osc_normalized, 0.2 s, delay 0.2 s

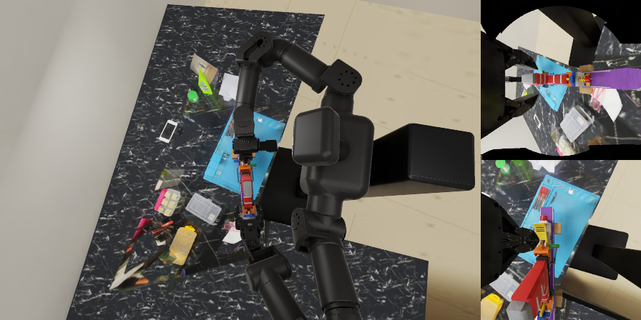R 269 -3 173, 0 0 -100, -28 96 0, 0. L 215 211 243, 18 -58 -79, 95 30 -1, 67. Camera 245 211 1259, 4 -19 -98, -98 -21 0

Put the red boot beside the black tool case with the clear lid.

[0.000, 0.000, 0.000, 0.000, 0.000, 0.000, 1.00, 0.000, -0.035, -0.003, -0.006, -0.012, -0.008, -0.26]
